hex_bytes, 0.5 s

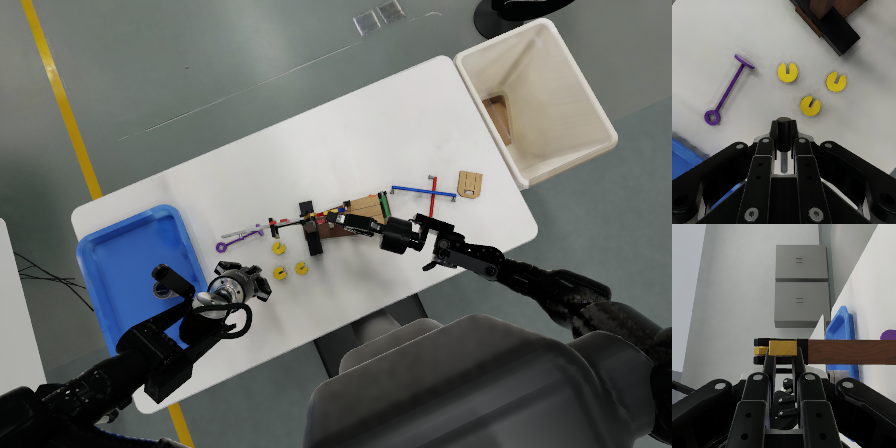R -7 721 102, -96 -1 27, -1 100 0, 15. L -193 804 -17, 8 97 24, 86 5 -51, 15. Camera 926, 0 99 12, 100 0 0

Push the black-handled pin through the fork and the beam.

800800800800800800FFF8F49496D579E90DC2CFFF
